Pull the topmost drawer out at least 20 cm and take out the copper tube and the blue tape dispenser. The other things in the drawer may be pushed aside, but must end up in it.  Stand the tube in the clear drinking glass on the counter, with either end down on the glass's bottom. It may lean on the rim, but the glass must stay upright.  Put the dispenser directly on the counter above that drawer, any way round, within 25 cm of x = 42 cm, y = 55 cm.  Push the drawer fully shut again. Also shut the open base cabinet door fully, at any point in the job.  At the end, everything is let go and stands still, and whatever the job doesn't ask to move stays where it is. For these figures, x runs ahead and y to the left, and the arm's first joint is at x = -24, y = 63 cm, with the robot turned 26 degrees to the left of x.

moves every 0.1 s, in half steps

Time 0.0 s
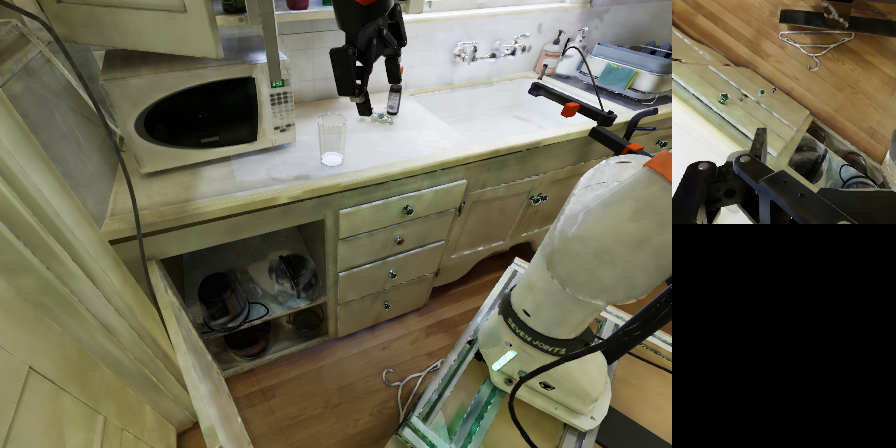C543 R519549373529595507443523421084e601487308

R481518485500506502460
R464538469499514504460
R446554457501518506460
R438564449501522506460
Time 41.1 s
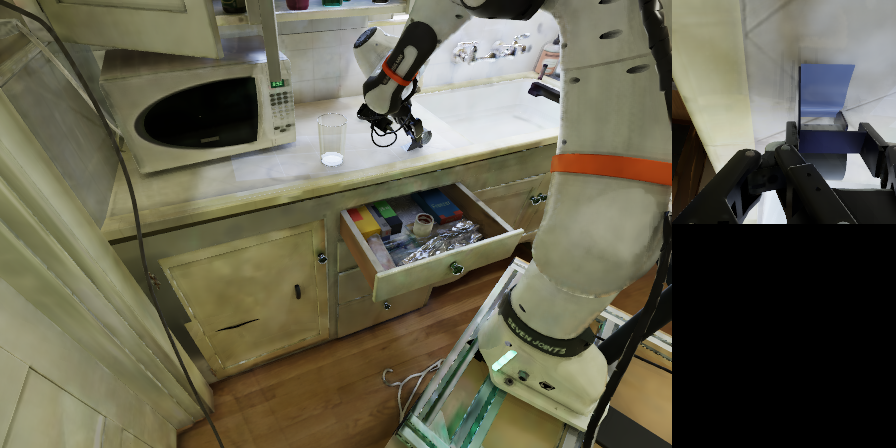C543 R564619482551583521458503591044e562503370

R494504507505500505490
R495504505505500505490
R497504505505500503490
R498504502
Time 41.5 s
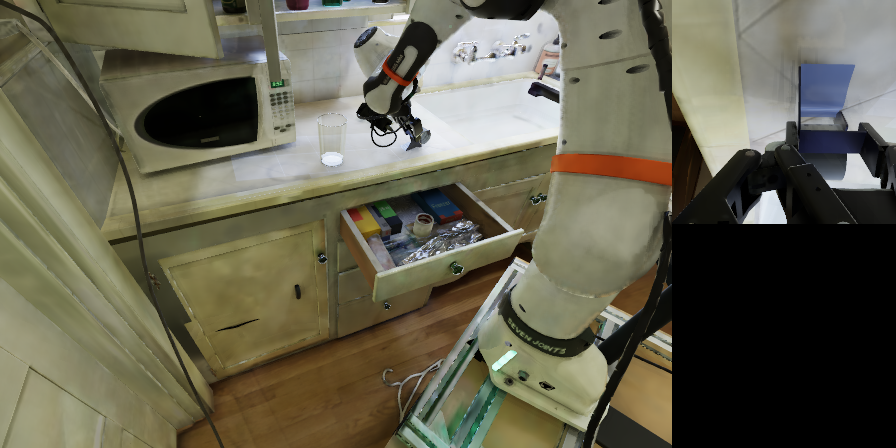C543 R563618483550584522457501590044e562503370

R500506500
R501504496
R501504496
R501502494
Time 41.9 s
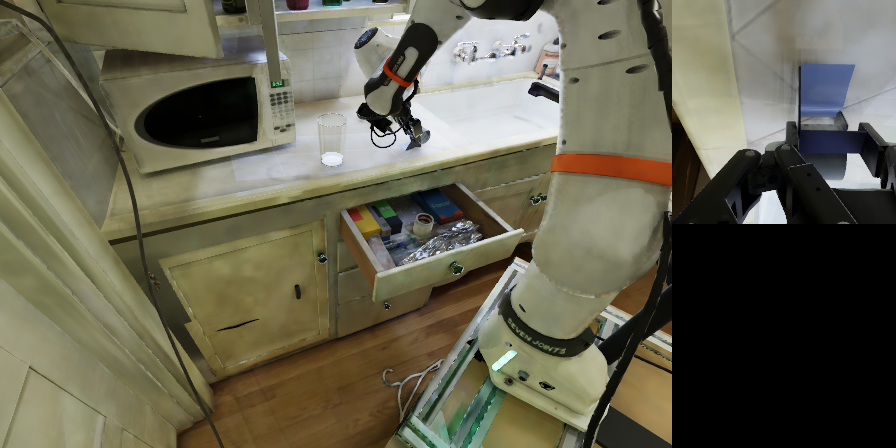C543 R563619483550583523458500591044e562503370

R501502494
R499502494498500502518
R499502494498500502518
R499502494498500502518
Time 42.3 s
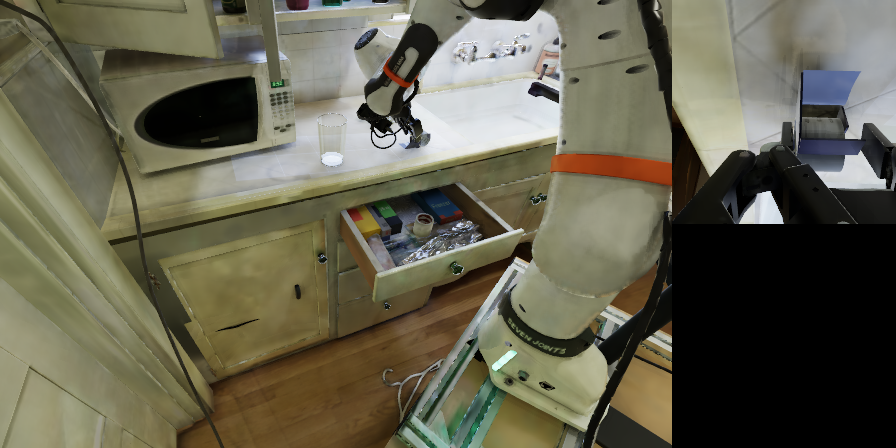C543 R563619483550584523458500591054e562503370

R499500496500500502512
R498496500
R498492502
R496454499
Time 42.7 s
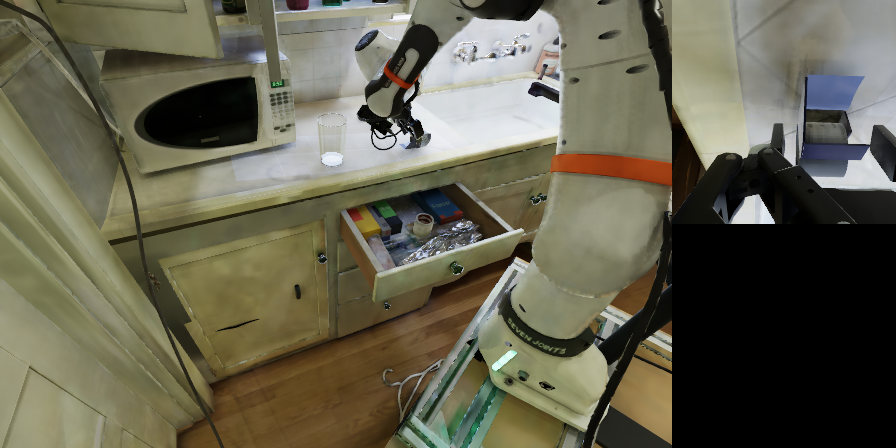C543 R563620482550584523458500591062e563502369

R493418496500502502500
R511414472491504512500
R527426447481506520500
R544456426473506529500
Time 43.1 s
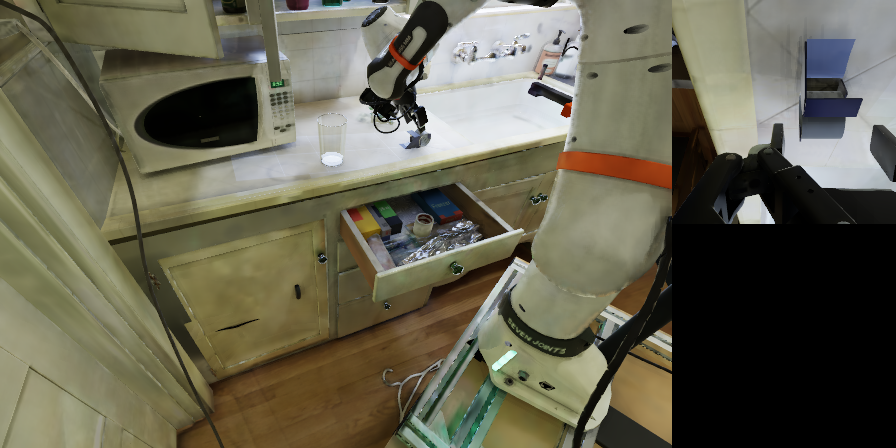C543 R565609480545587520461499592062e567498365

R557482415470506532500
R560498409470506534500
R556506406469504536500
R550508407469504536500
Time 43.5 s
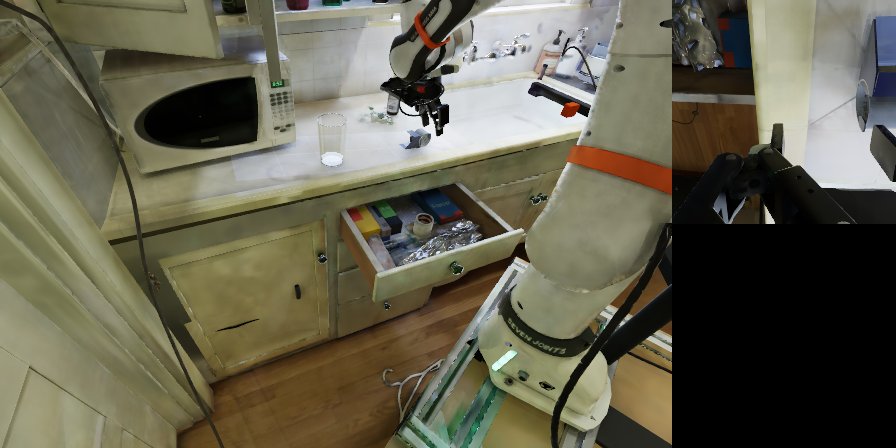C543 R575609470530595506465505594062e575493360

R546506408470504534500
R543510409472502533500
R543516411473500529500
R542524415476500523500
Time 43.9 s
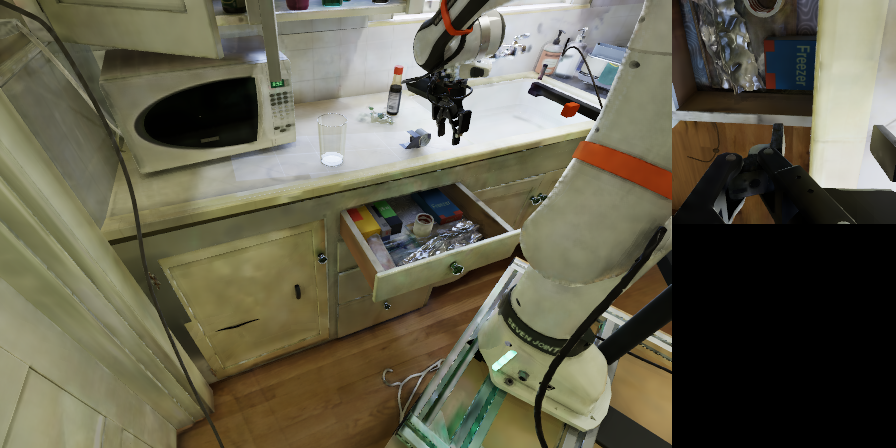C543 R583611458515599494467511594062e581491356

R544532418477498519500
R540540423480498514500
R539546427481496512500
R537552430482494506500
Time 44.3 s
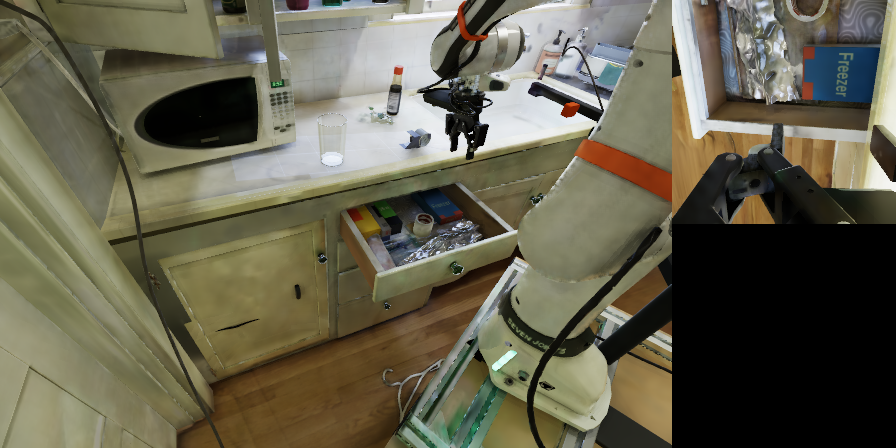C543 R591618448509598485467518593062e584490355

R537554437485494505500
R536560443487494501500
R539564447490492500500
R542568450490492498500
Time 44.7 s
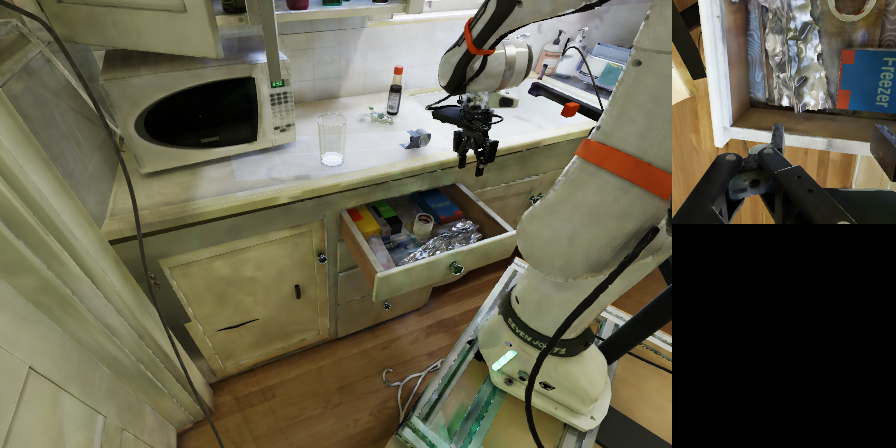C543 R596626438509597479466523591062e585490356

R547570449488492497500
R550570452489492495500
R552572452489490495500
R549574456491490496500
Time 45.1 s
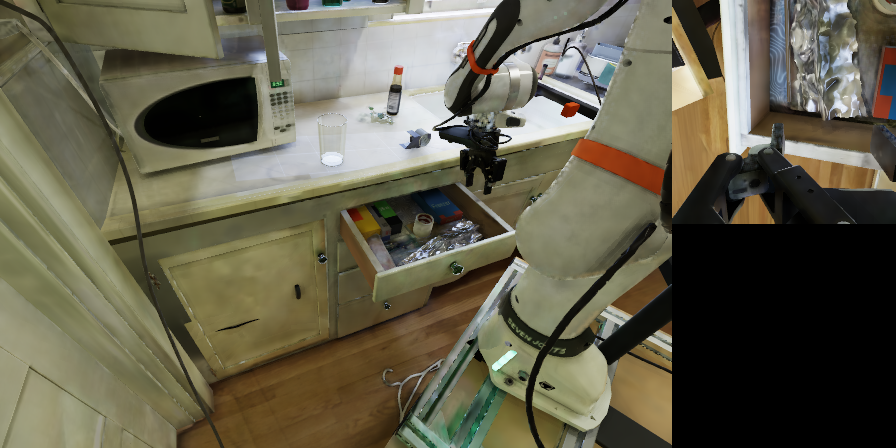C543 R602636430510596474465528589062e584492359

R545578457491490496500
R533558473495492497500
R528556478495494497500
R524552483497494497500
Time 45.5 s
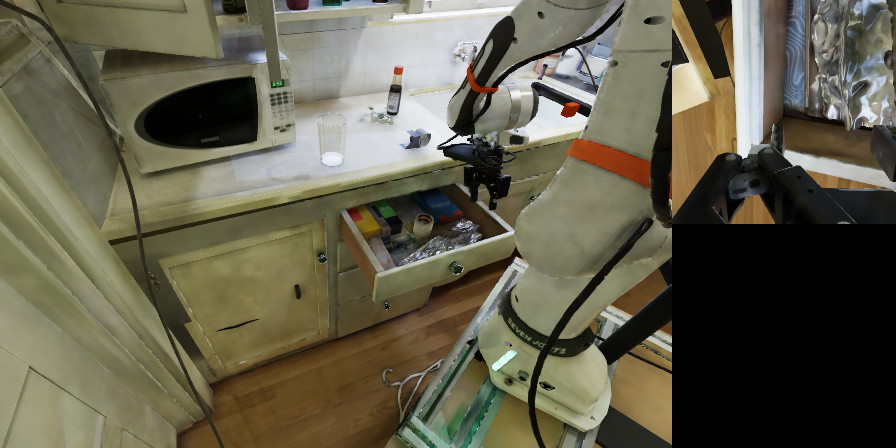C543 R606644424511595472464530588062e584494363

R522552483497494497500
R519540488496494499500
R514538491
R512534494
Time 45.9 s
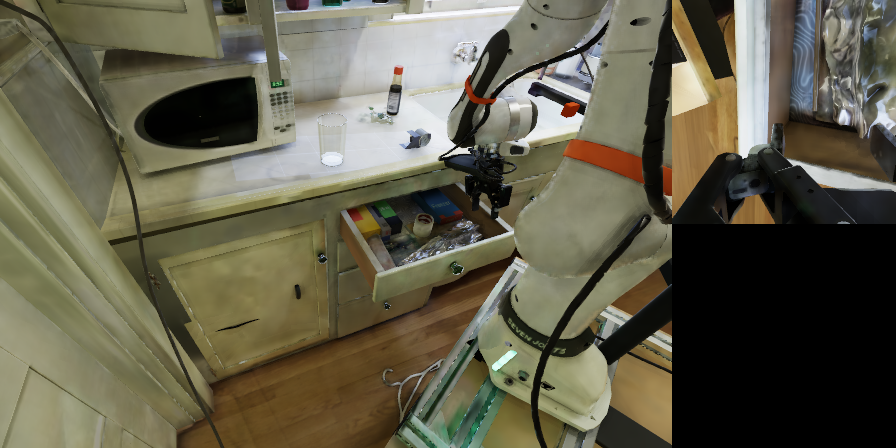C543 R608650422513595471463532587062e583496367

R509532496
R507532495
R505530497
R505528497
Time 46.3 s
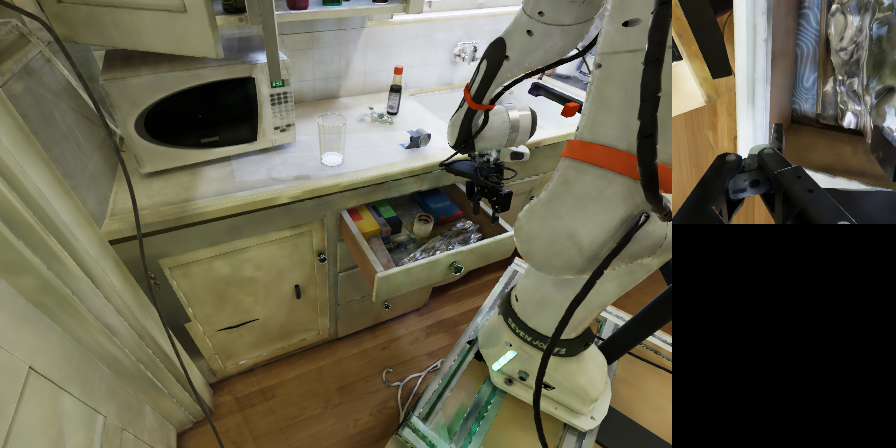C543 R609653420513595471463532587062e582497369

R503528497
R503528497
R500522500
R500518502
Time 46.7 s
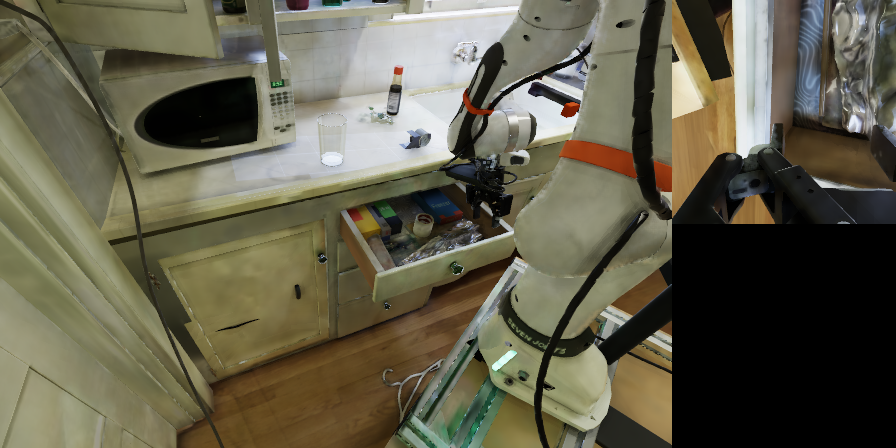C543 R610655419514595471463532587062e582498370

R499512504
R499510504
R499510506
R499510506
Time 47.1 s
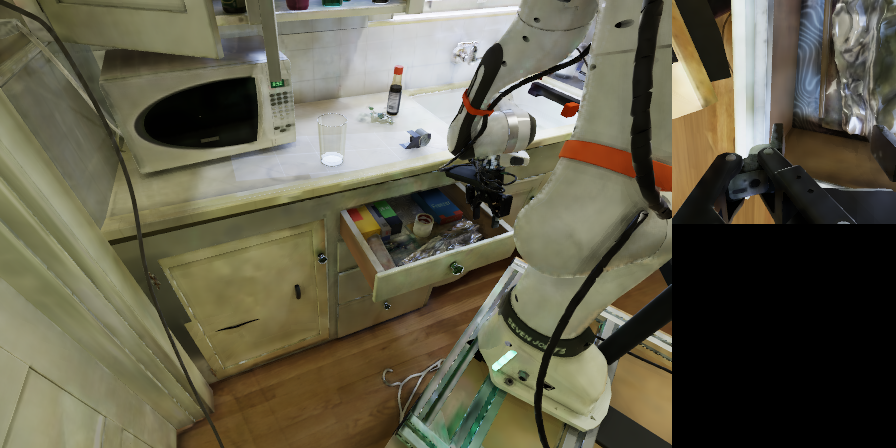C543 R609656419513595471462532587062e582498371

R499508504
R501506506
R501504506
R501502506
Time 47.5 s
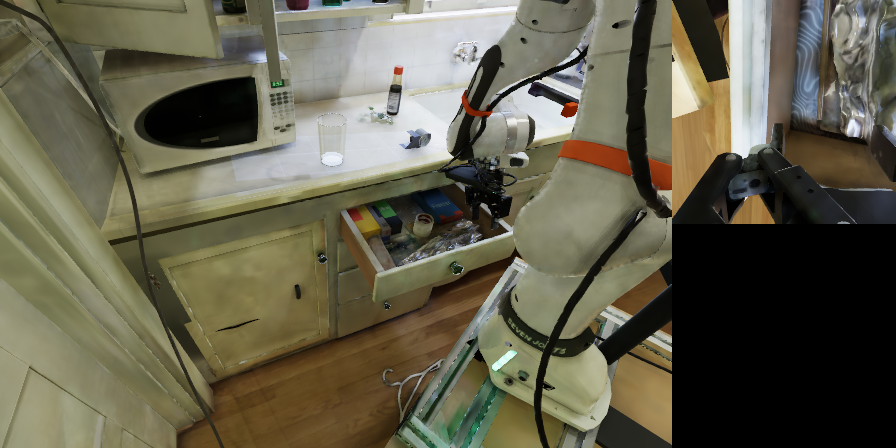C543 R609657420513595471461532587062e582499372

hold
hold
hold
hold
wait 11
